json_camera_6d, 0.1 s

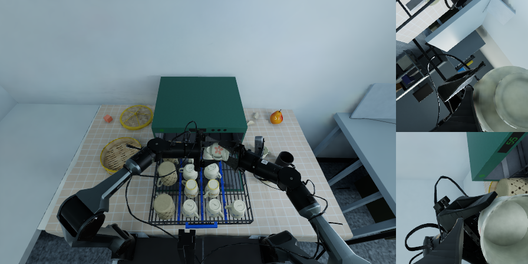R 95 70 652, -78 -31 55, 23 66 71, 87. L 68 70 663, 94 6 33, 6 -100 0, 64. Camera 897, 2 -62 -78
{"right": {"position": [0.095, 0.070, 0.652], "rotation": [0.586, -0.678, 0.444, 0.231, 0.665, 0.711], "gripper": 0.087}, "left": {"position": [0.068, 0.070, 0.663], "rotation": [-0.330, -0.015, 0.944, 0.060, -0.998, 0.005], "gripper": 0.064}}

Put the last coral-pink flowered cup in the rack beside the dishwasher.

{"right": {"position": [0.095, 0.070, 0.652], "rotation": [0.585, -0.678, 0.445, 0.232, 0.666, 0.709], "gripper": 0.088}, "left": {"position": [0.068, 0.070, 0.661], "rotation": [-0.326, -0.020, 0.945, 0.059, -0.998, 0.000], "gripper": 0.051}}
